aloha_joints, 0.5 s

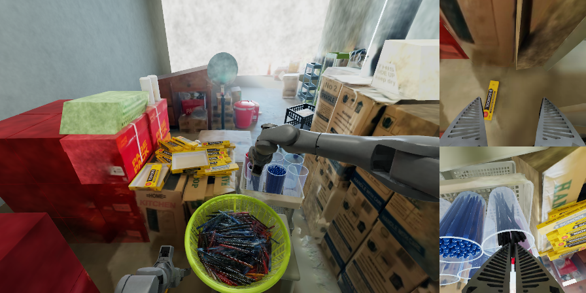R joints 25 -33 -90 -76 -54 10 55, 765 -147 139, 64 -6 -76, 28 95 16, 7. L joints 68 0 0 -102 1 54 0, 428 231 -183, 50 0 -86, 0 -100 0, 119. Base. Camera 38 26 670, 86 1 -51, 0 -100 -1
[1.184, -0.004, -0.004, -1.775, 0.010, 0.937, -0.004, 0.99, 0.431, -0.577, -1.566, -1.322, -0.934, 0.177, 0.961, 0.05, 0.000, 0.000, 0.000]

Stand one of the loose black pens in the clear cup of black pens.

[1.184, -0.004, -0.004, -1.775, 0.010, 0.937, -0.004, 0.99, 0.419, -0.569, -1.573, -1.309, -0.944, 0.169, 0.950, 0.02, 0.000, 0.000, 0.000]
